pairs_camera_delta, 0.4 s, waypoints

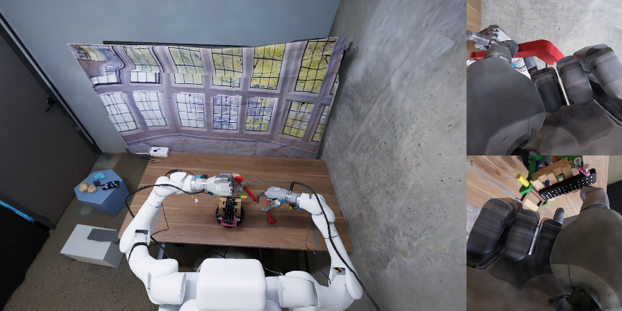R 151 271 1081, -45 69 57, 46 72 -52, 34, tips -54 -147 233, -51 -190 233, -23 -147 130, -4 -151 127, 16 -156 123. L 33 135 949, 66 -29 69, 69 -12 -71, 12, tips -64 155 220, -65 177 221, -30 149 127, -9 149 125, 11 154 120. Camera 1293, 1 -65 -76

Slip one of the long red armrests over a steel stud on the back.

R: position x=-14 y=+1 z=-19 rotation rx=-0.9 ry=-4.6 rz=-10.0 grip=-1 index index_x=+0 index_y=+0 index_z=+0 ring ring_x=+0 ring_y=+0 ring_z=+0 | L: position x=+6 y=+43 z=+16 rotation rx=+5.8 ry=-4.1 rz=+8.9 grip=-12 thumb thumb_x=+0 thumb_y=+0 thumb_z=+0 index index_x=+0 index_y=-1 index_z=+0
